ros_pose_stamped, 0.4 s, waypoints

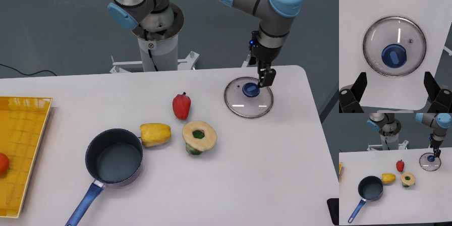R 199 479 130, 0 -1 -100, -82 -58 0, 87. Camera 777 519 876, -40 -26 -88, -47 88 -5
pose: {position: {x: 0.1994, y: 0.4795, z: 0.1298}, orientation: {x: 0.888, y: -0.459, z: 0.003, w: 0.003}}
gripper: {position: 0.0869}

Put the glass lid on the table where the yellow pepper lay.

finished: true
